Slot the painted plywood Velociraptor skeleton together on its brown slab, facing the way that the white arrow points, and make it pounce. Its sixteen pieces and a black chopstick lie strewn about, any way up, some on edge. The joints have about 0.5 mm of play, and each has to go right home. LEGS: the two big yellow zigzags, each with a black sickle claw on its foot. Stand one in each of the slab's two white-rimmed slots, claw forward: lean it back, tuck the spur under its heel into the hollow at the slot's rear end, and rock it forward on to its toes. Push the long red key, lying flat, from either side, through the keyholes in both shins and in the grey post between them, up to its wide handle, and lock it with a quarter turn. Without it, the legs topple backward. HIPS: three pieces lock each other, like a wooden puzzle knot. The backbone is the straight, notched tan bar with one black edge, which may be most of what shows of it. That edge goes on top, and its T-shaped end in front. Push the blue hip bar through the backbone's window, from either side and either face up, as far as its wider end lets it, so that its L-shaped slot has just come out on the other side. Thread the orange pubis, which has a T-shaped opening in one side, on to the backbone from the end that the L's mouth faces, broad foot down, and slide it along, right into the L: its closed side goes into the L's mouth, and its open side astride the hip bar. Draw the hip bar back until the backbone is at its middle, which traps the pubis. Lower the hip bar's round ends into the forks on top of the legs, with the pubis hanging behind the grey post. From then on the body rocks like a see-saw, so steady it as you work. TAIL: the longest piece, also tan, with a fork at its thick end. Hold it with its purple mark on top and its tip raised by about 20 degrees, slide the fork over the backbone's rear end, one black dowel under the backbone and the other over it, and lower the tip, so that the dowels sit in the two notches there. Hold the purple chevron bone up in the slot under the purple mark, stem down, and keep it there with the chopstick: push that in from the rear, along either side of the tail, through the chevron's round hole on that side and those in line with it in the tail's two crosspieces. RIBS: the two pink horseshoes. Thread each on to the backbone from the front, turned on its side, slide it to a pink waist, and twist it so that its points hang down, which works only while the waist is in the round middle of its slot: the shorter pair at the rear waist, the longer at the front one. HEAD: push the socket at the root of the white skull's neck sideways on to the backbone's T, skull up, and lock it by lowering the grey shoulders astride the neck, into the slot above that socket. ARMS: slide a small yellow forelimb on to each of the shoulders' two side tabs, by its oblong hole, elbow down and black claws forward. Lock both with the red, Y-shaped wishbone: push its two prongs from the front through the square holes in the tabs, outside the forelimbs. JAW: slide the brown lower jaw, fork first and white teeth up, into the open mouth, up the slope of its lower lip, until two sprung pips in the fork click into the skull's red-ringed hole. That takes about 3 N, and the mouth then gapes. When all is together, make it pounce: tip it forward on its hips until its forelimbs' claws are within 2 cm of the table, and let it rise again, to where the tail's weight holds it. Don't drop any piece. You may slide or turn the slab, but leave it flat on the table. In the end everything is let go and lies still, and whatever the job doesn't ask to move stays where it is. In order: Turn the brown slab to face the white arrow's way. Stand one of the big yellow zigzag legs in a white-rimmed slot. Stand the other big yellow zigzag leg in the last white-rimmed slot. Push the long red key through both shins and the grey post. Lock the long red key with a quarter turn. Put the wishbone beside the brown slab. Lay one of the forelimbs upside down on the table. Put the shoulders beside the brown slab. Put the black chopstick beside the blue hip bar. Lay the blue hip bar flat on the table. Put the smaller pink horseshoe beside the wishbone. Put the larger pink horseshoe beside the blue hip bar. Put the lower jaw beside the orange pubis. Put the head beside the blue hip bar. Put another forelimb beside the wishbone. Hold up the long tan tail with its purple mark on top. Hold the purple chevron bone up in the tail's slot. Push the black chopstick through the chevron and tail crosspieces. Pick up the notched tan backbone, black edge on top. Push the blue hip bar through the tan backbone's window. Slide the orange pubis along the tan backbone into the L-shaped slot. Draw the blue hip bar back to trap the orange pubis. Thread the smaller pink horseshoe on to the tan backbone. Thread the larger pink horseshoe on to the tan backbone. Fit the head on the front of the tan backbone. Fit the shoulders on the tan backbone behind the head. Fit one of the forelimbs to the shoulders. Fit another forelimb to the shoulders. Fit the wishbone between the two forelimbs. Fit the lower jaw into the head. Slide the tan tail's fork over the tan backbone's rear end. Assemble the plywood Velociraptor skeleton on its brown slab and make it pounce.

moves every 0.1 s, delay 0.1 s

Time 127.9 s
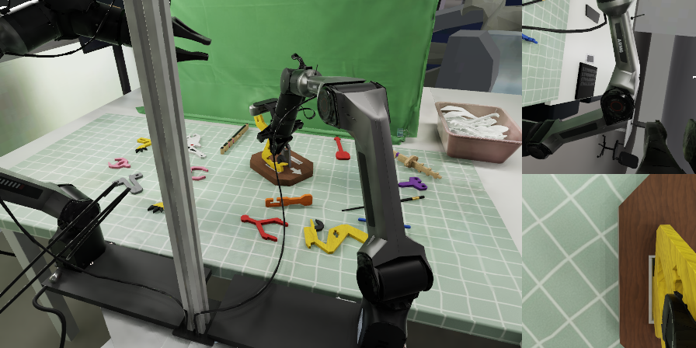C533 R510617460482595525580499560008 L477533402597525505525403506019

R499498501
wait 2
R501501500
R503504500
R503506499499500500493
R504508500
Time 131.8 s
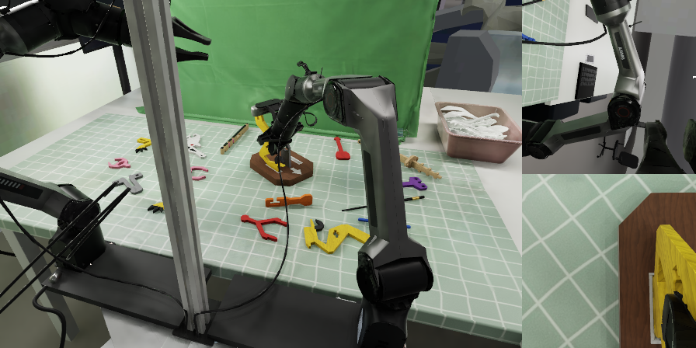C533 R509617462474589536580499560008 L477533402597525505525403506019

R503502495508500507493
R503503495508500507493
R503503495508500506493
R504503496508500506493
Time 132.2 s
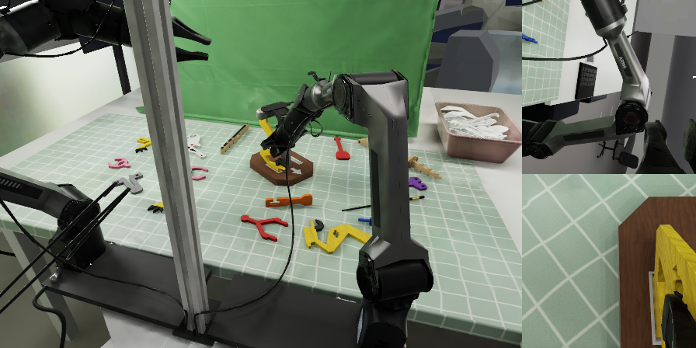C533 R510618461467583545580499560008 L477533402597525505525403506019

R503504496508500507493
R503504496507500507493
R503504496507499506493
R502503496506499506493
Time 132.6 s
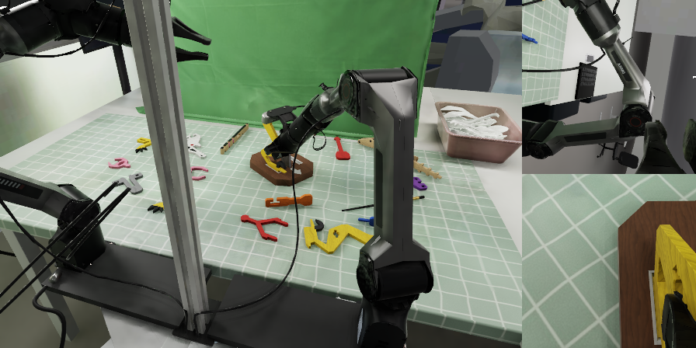C533 R511619460462576552580499560008 L477533402597525505525403506019

R501503496505499505493
R500502497503499503493
R499501498
R499501499
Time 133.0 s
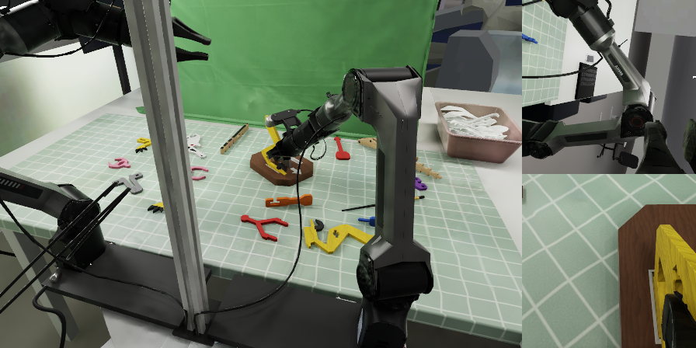C533 R511619459458571556580499560008 L477533402597525505525403506019

hold
R499501499
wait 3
R499501499500499501514
R499501499500499501513
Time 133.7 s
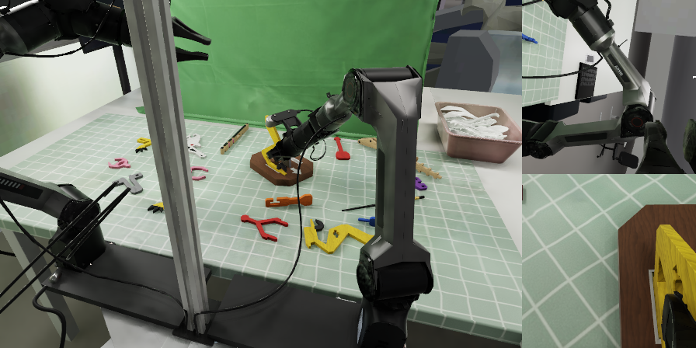C533 R511619459458571557580499560009 L477533402597525505525403506019

R498501498500499501510
R493500495498499503500
R493500496498499503500
R494499496498499503500
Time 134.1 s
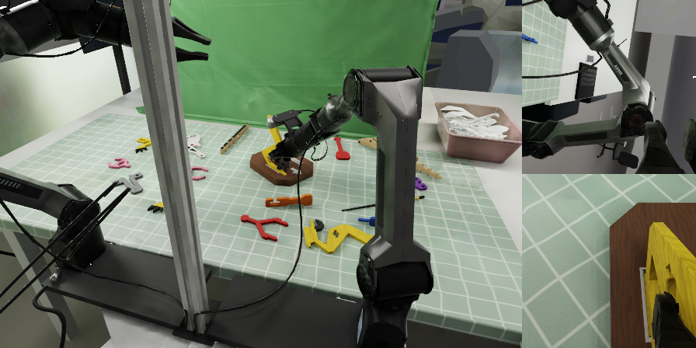C533 R513620460460571558580496560020 L477533402597525505525403506019

R499493492
R504487488499500501500
R508481485
R510475485
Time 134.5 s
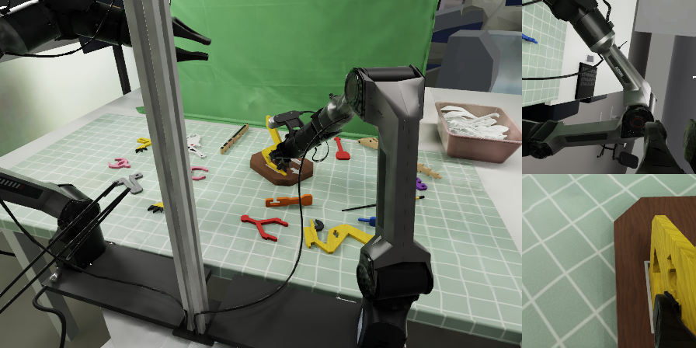C533 R513619457459571557581499559020 L477533402597525505525403506019

R506481490
R503488494
R500493497
R499494498
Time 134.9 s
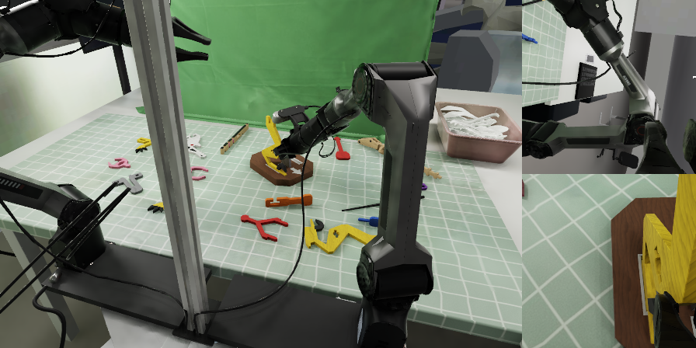C533 R516615455460571557581499559020 L477533402597525505525403506019

R499494498
R499493498
R499494499
R499497499
